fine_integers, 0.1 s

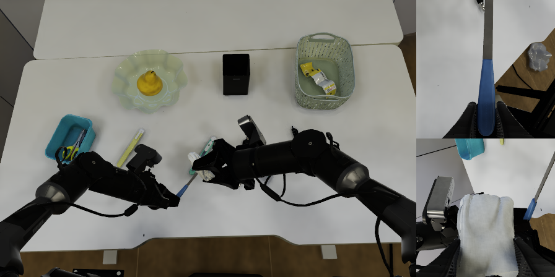R 232 48 227, 0 87 -48, -30 -46 -84, 37. L 194 125 133, -2 -64 -77, -47 -67 57, 14. Camera 8 1 887, 41 6 -91, 4 -100 -5
23236,4779,22652,-20573,3154,1799,3682,19407,12516,13283,23847,-6072,1877,1371

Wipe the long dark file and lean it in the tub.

23241,4782,22660,-20571,3164,1804,0,19906,12316,13785,23790,-6290,2134,0
